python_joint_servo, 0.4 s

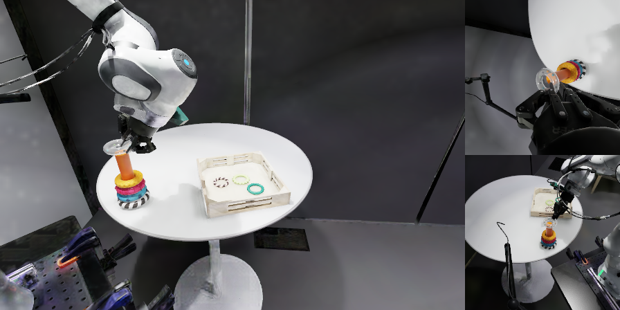R joints 7 -4 -5 -144 47 113 134, 376 169 222, -24 66 -71, 22 -67 -71, 21. Camera 183 -488 530, 60 64 -49, 72 -69 -1
arm.servo_j([0.130, -0.074, -0.095, -2.507, 0.823, 1.967, 2.347])
arm.gripper.move(0.021)

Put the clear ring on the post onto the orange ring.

arm.servo_j([0.136, 0.006, -0.088, -2.510, 0.870, 2.030, 2.269])
arm.gripper.move(0.000)
